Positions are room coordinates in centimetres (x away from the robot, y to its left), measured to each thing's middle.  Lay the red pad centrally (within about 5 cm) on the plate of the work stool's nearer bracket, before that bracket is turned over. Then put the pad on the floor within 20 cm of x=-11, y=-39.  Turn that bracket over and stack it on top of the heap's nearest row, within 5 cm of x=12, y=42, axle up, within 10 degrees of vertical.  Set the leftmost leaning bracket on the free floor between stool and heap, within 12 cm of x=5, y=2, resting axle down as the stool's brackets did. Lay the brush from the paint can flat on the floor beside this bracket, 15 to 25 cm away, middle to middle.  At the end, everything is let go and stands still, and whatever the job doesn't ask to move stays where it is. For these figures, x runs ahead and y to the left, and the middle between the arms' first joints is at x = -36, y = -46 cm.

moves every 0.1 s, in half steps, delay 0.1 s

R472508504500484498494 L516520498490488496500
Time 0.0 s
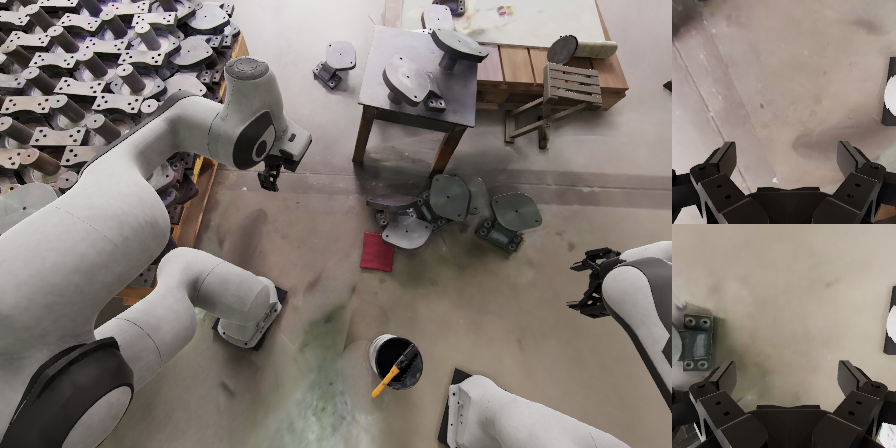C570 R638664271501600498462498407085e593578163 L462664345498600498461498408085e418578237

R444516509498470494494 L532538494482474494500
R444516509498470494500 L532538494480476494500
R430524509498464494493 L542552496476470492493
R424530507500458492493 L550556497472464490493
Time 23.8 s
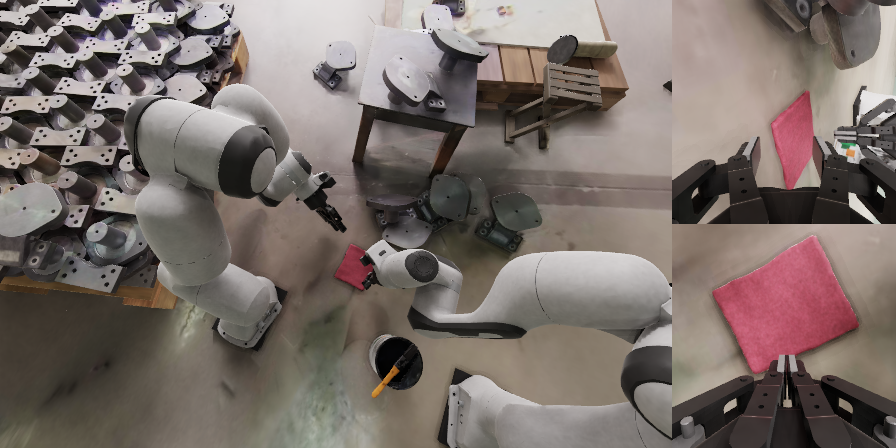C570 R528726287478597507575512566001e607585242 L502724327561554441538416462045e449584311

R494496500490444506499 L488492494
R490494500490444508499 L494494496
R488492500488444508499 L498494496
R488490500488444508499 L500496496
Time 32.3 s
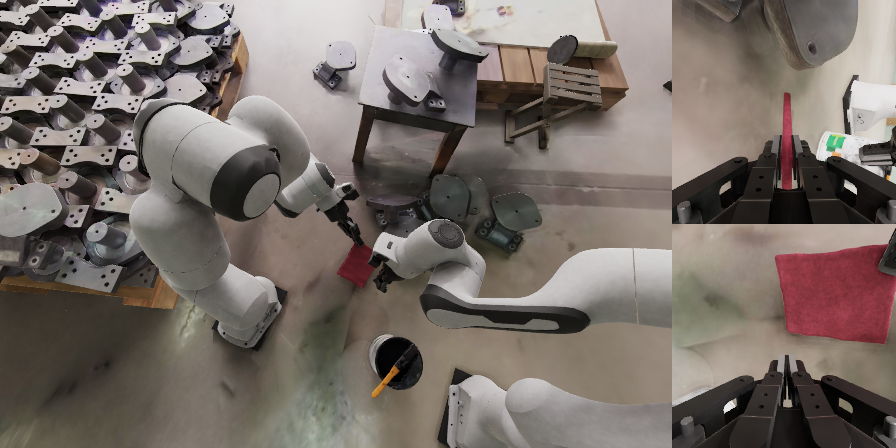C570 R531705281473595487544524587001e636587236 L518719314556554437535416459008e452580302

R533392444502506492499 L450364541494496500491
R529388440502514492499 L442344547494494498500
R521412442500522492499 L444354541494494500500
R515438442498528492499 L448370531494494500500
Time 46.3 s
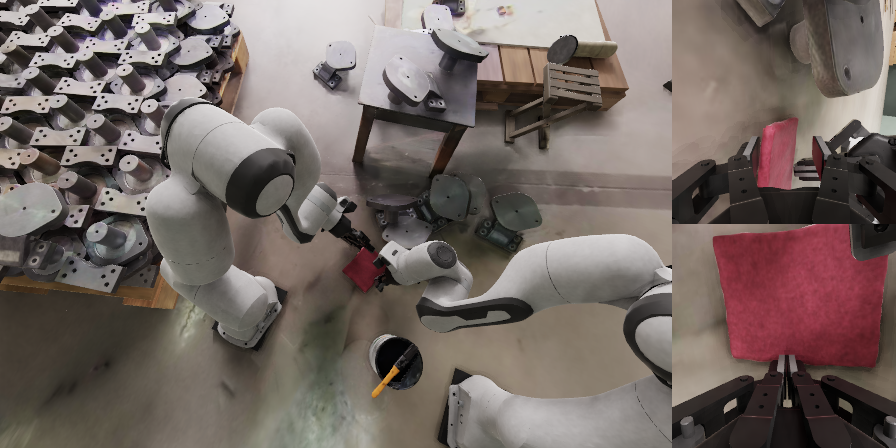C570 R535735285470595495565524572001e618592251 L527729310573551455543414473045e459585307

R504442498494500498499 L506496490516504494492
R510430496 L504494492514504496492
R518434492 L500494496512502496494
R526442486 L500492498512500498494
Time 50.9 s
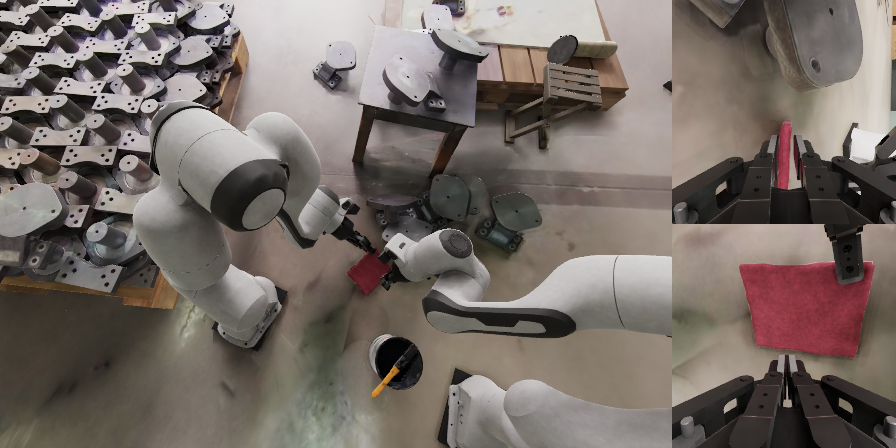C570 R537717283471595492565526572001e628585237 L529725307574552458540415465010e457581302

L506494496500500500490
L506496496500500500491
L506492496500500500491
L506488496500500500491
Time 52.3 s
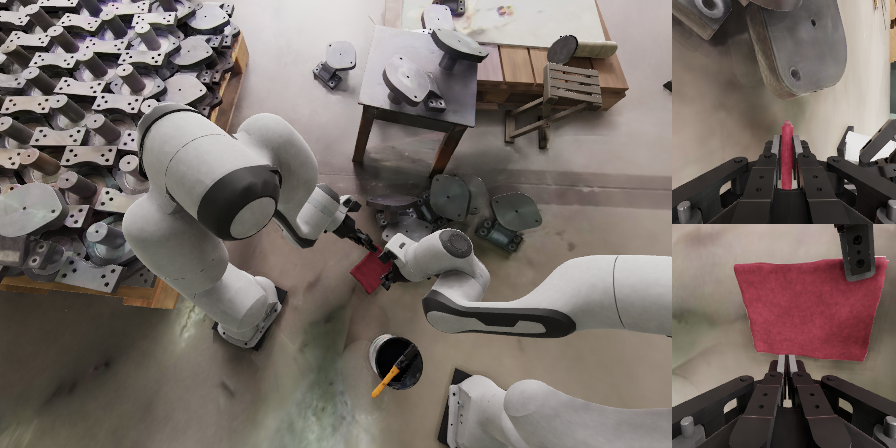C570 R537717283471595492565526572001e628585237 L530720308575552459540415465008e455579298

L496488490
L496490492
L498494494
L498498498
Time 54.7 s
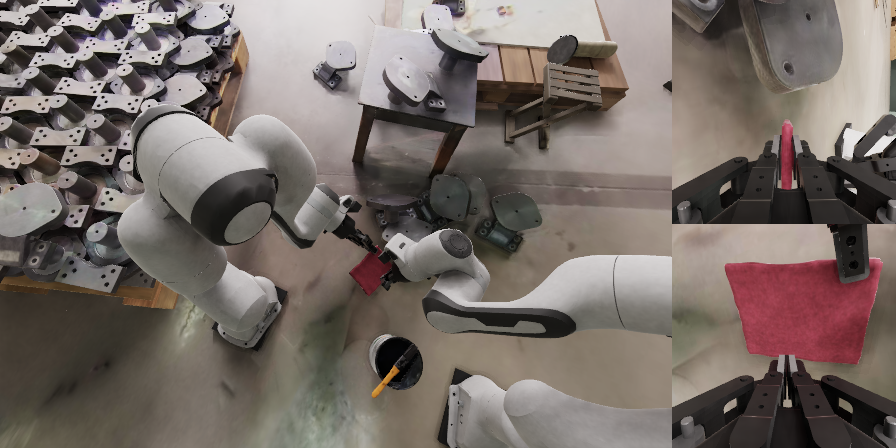C570 R537716283471595492565526572001e629584236 L530719307574552458540415465008e454578297

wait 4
R506472488
R512446476
R518422464
R522434462
R525418448496502498499 L484466508500496498491
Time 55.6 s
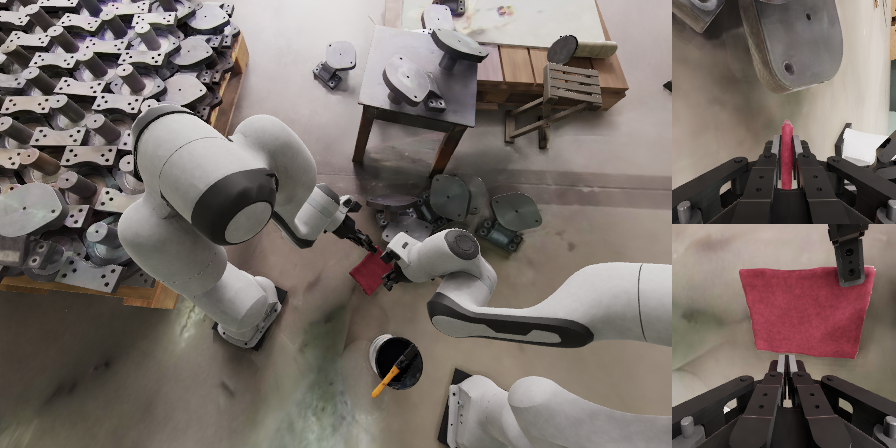C570 R538708282471596495565523572001e633582229 L530719307574552458540415465008e454578296

R523400434494504498499 L468434518500492496491
R519386422492512498499 L454404526498488496491
R515382420494518498499 L442380529498486498491
R511394420494526496499 L436370531498484498491
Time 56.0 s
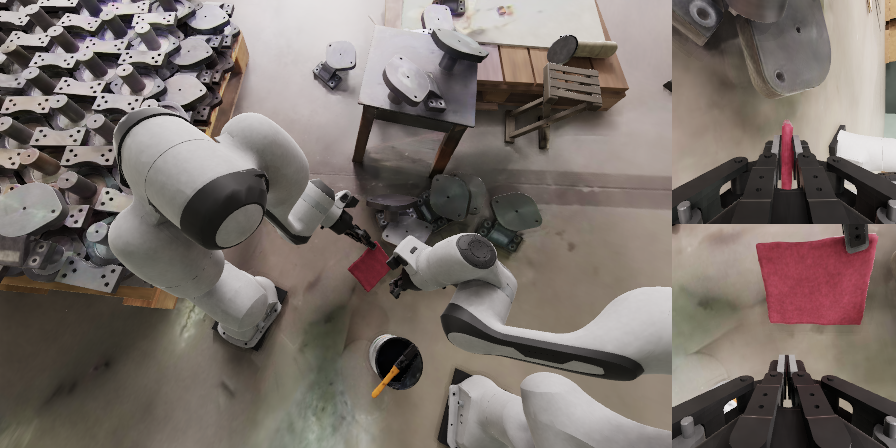C570 R540694274475597495570521569001e642582218 L527712311576550459538414467008e449575291

R507408418494532494499 L436368533498482498491
R505430424494532492514 L442378535496480498491
R503448432494532490505 L448392539496480498491
R503460440492530490500 L456408536496482498491
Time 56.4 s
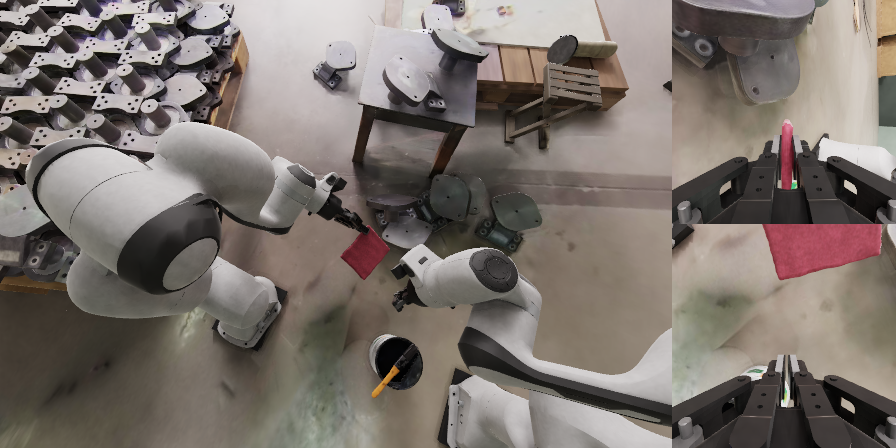C570 R540683265479598498581519556012e649583209 L520695319580548465539413470008e438571277

R501470446492528490500 L462420542496484498491
R501476450492528490500 L467426548494484498491
R501478452494528490500 L471430556494484498491
R504482462494520492500 L478444546494486500491
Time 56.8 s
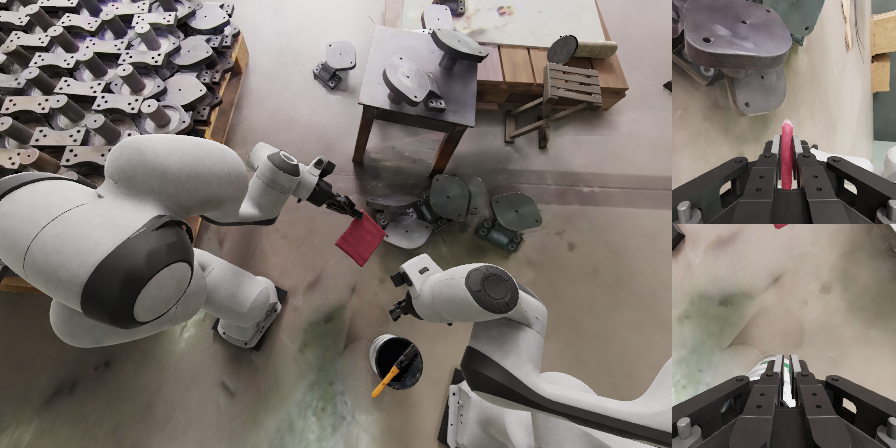C570 R539680260484599499589515543006e650583206 L514685327583546470539412474008e432570268

R504486464494520492508 L483444552494486500491
R504488466494522492508 L485442556494486498491
R502486464494524490505 L485436566494486498491
R502488470494518492500 L487446554494488498491
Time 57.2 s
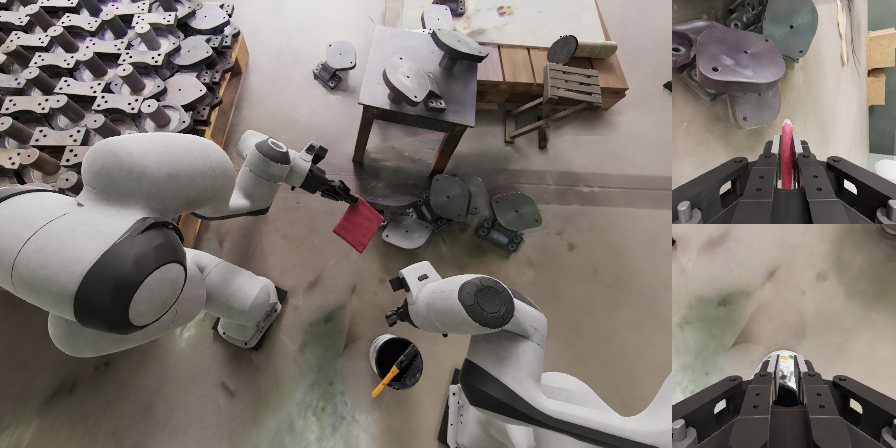C570 R538678256487599499593512533014e649582205 L512678336586545475540411477008e430570266

R502490470494518490500 L487444558494488498491
R500492472494518490500 L487442560494486498491
R500492472494520488500e488494500 L485438568494486498491
R500490478494516490500e490496504 L489448554494488498491
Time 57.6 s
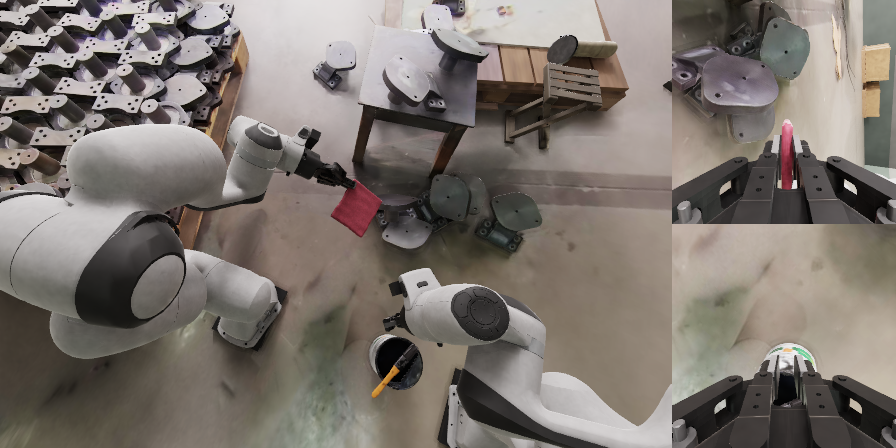C570 R538678252490600499597509524014e648582204 L509671346588543480540410480008e430570267

R496488474494520488508 L489446556494488498491
R492486470494524488508 L489444560494488496491
R488486464494528486506 L487440570492486496491
R488486468494522488500e478490512 L491450556492490498491
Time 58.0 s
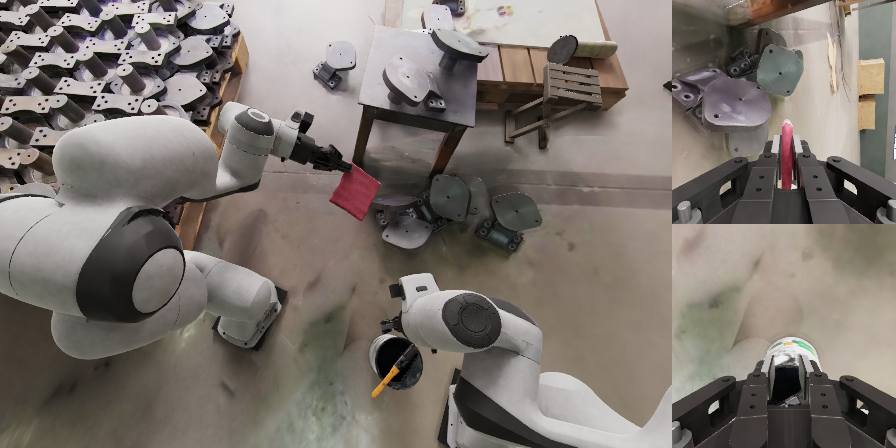C570 R537678250494600498599506513022e646581205 L507663355590541485539409483008e429570267

R488488468494524486500e476490516 L491450560492490498491
R488486466494526484500 L491450564492490498491
R488486464492530484500 L489444574492488496491
R490486470494522486500 L493452560492490496491
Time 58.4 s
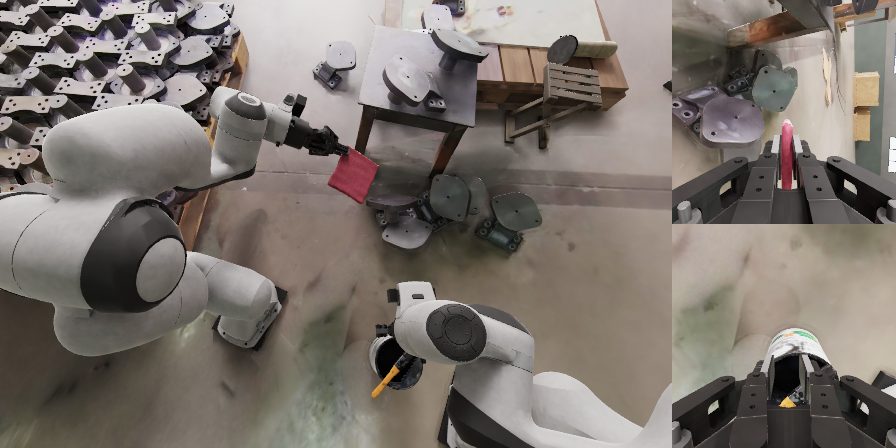C570 R536677246500600498600500499022e644580206 L504656364591540489539409486008e429570269

R488486470494524486508e474490516 L493450562492490496491
R488486466494526486508e474490520 L493448564492488496491
R486486460492530484505 L491440574492488496491
R490488468492522488500 L493450560494490496491
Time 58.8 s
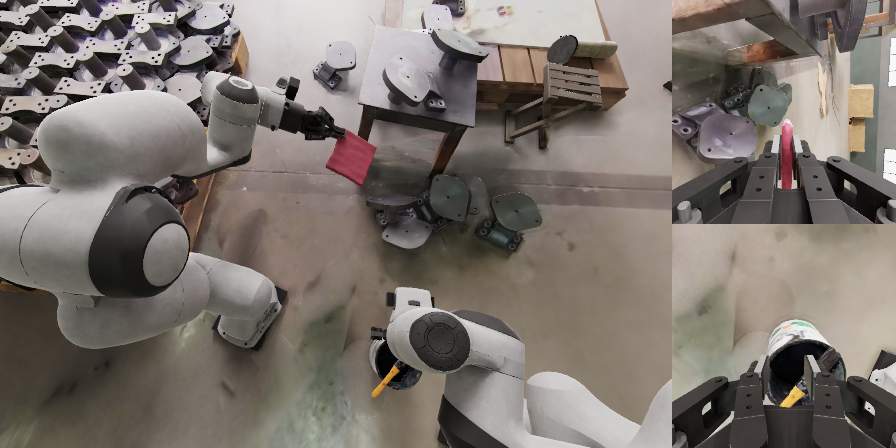C570 R534676242505600497599495486031e640578208 L502650373592539494538408489008e430570272

R490488470492524488500 L493446562494490496491
R490488468492526486500 L493444566492488496491
R488486462492530484500e468490516 L493438574492486494491
R490484466492522486500e474494520 L497446560492490494491
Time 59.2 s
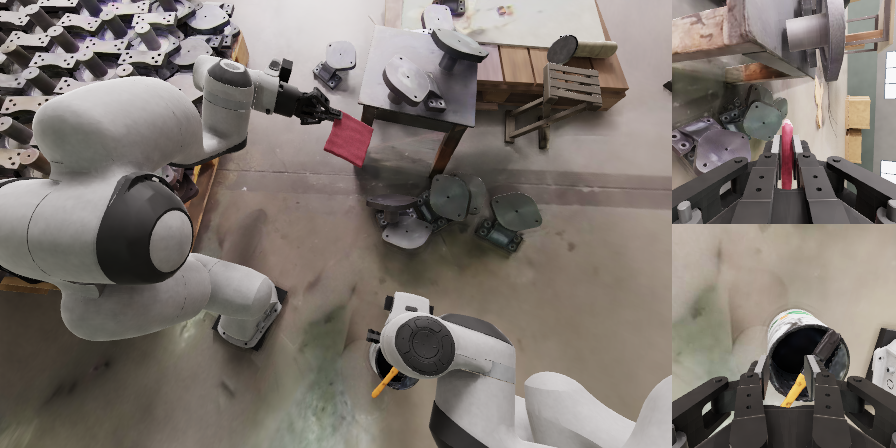C570 R533676239509599494596490473030e637577209 L499643383593538499538408492008e430570275

R488484464492522486508 L497444564492490494491
R488486464490526486508 L497440568492488494491
R488486462490530484506 L495434578492486492491
R490486468492524488500 L499442564494488492491
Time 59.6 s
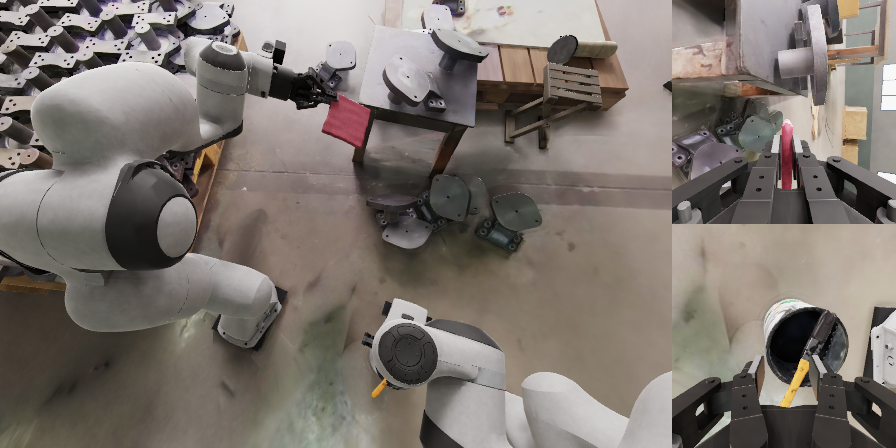C570 R531676234513599491591484461038e634576211 L496637392593537503537407496008e430571278

R488486466492524486500e470494512 L499440568494488492491
R488486464492526486500e470494514 L499436572494486490491
R486484458492530484500 L497428580492486490491
R490484466492522488500 L501436566494488490491
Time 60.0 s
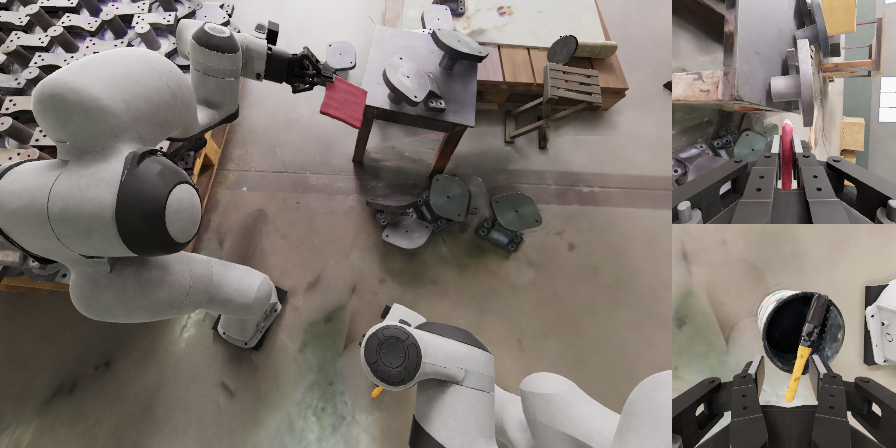C570 R530675231517598488584479449038e630575212 L494631401593537508537407498008e431571282

R488484464490526486508 L509436570494488490491
R488484460490532484508 L517434576494486488491
R488484460490530484505 L521438572494486488491
R490486468492520488500e472494506 L539442576494486488491
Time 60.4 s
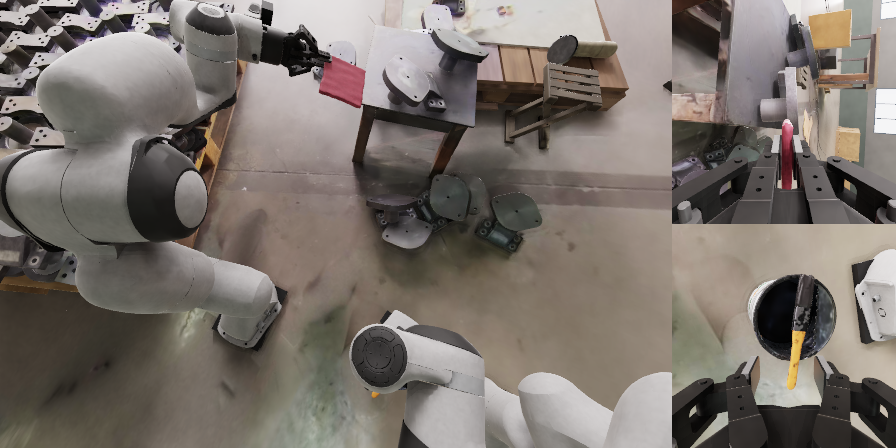C570 R528675227520596483574474438046e627574212 L493624410593535512535406501008e432572287

R492486476494510492500e482498510 L557450579494486490491
R496486482494504494500 L557460563494488492491
R500486486492502496500 L579472555496490492491
R502486490492500496500 L594480545496492492491
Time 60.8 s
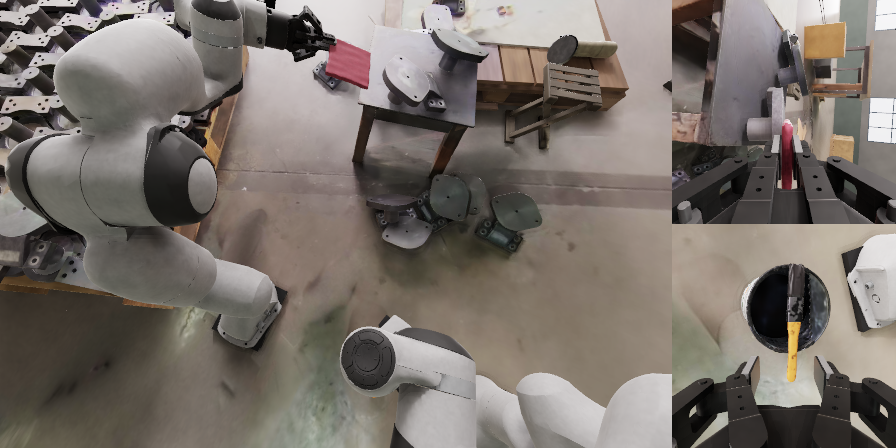C570 R527674225522596482570472435046e625574213 L497621418593534514534406503008e434573292

R502488490494500496500 L602482541496492492491
R500490490494500498500 L610486537496492494491
R498492490 L612488535498492494491
R498496494 L610488533498492494491
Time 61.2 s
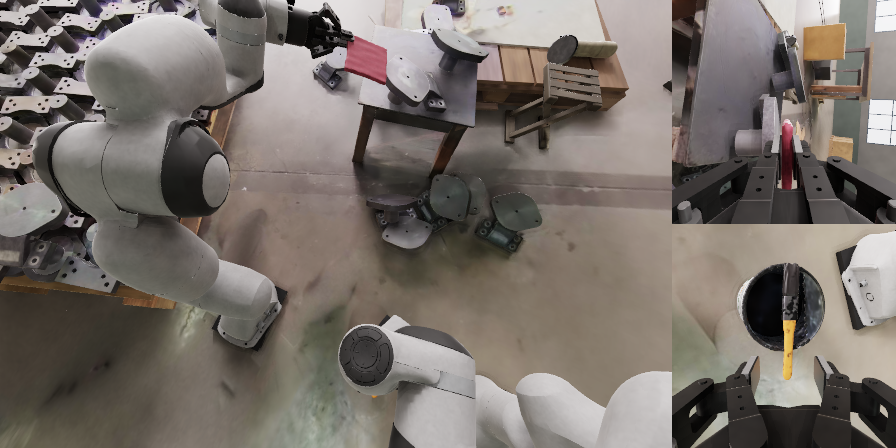C570 R527673224523595480570470435046e624574213 L510623422593534515534406504008e437575297

L590486527498492492491
L580484525496492492491
L570482523496492492491
L564480521496492494491
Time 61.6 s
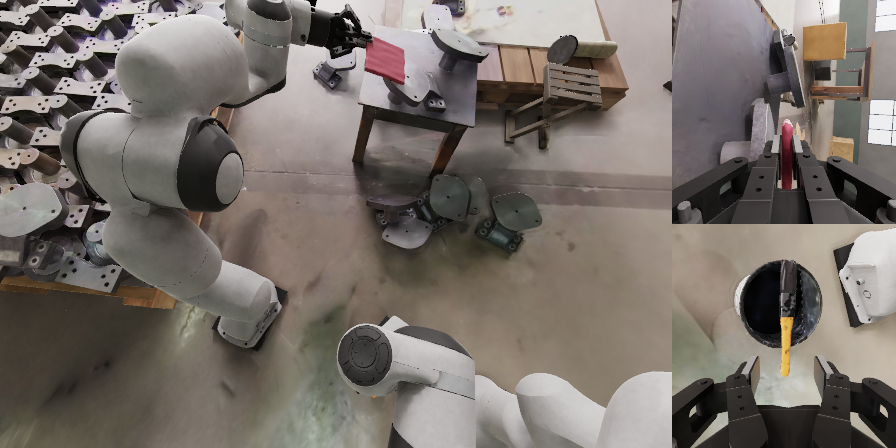C570 R527673224523595479569469435046e624574213 L521625424593534515533406504008e441577301

L560478519496492494491
L556478517496492492491
L550478515498492492491
L544478516498492492491
